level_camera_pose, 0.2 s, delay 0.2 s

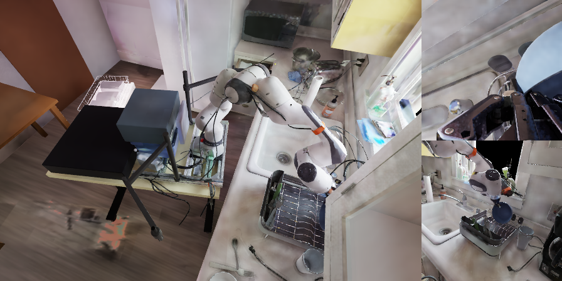R 582 905 378, 69 72 2, -49 49 -72, 6. Camera 1097, 0 79 62, 100 0 0
R646726344569572502451549428006

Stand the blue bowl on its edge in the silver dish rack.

R644731344570572500449549430000
